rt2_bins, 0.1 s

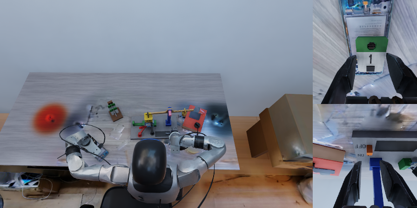R 256 -102 73, 50 2 -87, -4 100 0, 26. L 178 373 39, -2 1 -100, -77 64 2, 45. Camera -99 -28 1049, 50 3 -87, 2 -100 -2

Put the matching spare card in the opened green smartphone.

0 128 128 128 128 128 128 171 127 128 127 128 128 128 254
